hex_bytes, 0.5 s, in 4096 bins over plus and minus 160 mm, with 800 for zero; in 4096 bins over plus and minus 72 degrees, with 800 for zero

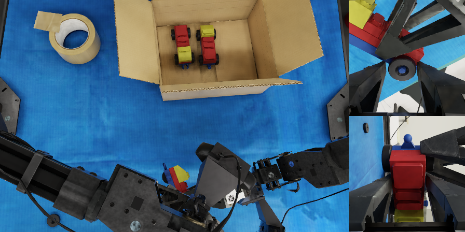R 33 550 -37, -96 3 -28, -3 -100 -1, 31. L 25 523 -63, 4 100 1, 81 -2 -59, 27. Camera 681, 2 98 21, 100 -2 0

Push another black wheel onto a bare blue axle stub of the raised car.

804803800800800800A357F17F58078018008003F3
